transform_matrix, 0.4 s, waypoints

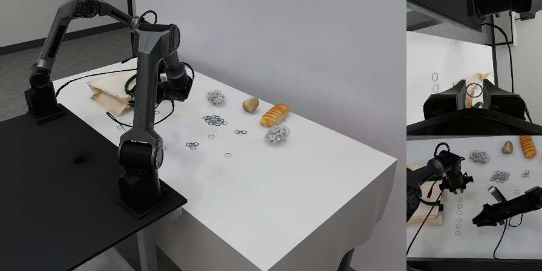R 209 71 165, -26 89 -38, 8 41 91, 21. L 383 175 85, 1 6 -100, -30 95 5, 21. Camera -383 -967 727, 56 64 -52, 75 -66 0
right matrix: -0.964 0.081 -0.255 0.209 -0.201 0.408 0.891 0.071 0.176 0.910 -0.376 0.165; gripper: 0.021
left matrix: -0.955 -0.297 0.005 0.383 -0.296 0.953 0.057 0.175 -0.022 0.053 -0.998 0.085; gripper: 0.021

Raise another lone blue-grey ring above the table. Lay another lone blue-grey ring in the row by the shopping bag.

right matrix: -0.964 0.081 -0.255 0.209 -0.201 0.408 0.891 0.071 0.176 0.910 -0.377 0.164; gripper: 0.017
left matrix: -0.959 -0.285 -0.002 0.412 -0.284 0.955 0.080 0.183 -0.020 0.077 -0.997 0.029; gripper: 0.010
